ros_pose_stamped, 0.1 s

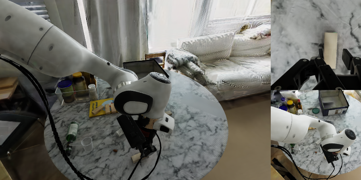R 520 -364 43, -19 10 -98, 46 89 0, 40. Camera 230 -571 602, 65 51 -57, 60 -80 -2
pose: {position: {x: 0.5203, y: -0.3636, z: 0.0428}, orientation: {x: -0.237, y: -0.965, z: -0.027, w: 0.105}}
gripper: {position: 0.0399}

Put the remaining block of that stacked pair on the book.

pose: {position: {x: 0.5198, y: -0.3640, z: 0.0289}, orientation: {x: -0.240, y: -0.965, z: -0.025, w: 0.102}}
gripper: {position: 0.0404}
